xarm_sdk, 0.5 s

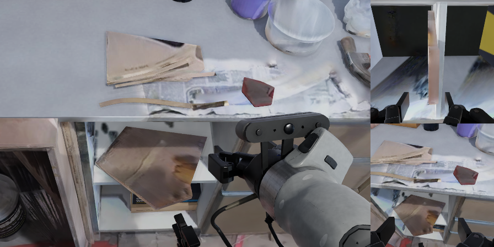R 96 -205 79, 74 8 -67, 11 -99 0, 88. L 129 -148 -378, 95 32 -5, -5 -1 -100, 55. Camera -250 -2 696, 53 -15 -83, -8 -99 13
right.set_servo_cartesian([96.0, -205.3, 78.7, -180.0, -48.1, 6.5])
right.set_gripper_position(850)
left.set_servo_cartesian([128.8, -148.3, -377.7, -92.8, 0.5, -71.6])
left.set_gripper_position(528)

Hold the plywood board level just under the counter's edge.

right.set_servo_cartesian([96.0, -205.3, 78.7, -180.0, -48.1, 6.4])
left.set_servo_cartesian([204.7, -128.6, -391.1, -90.0, -0.3, -70.1])
left.set_gripper_position(533)
